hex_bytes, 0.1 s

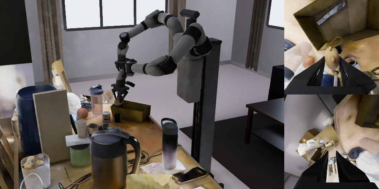R -141 633 2169, 0 100 -1, -36 -1 -93, 21. L -144 714 1860, -11 99 -2, 71 6 -70, 39. Camera 845, 0 34 94, 100 0 0

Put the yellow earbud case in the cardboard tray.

800800800800800800C418247E07FC80D7FB7EBFFF
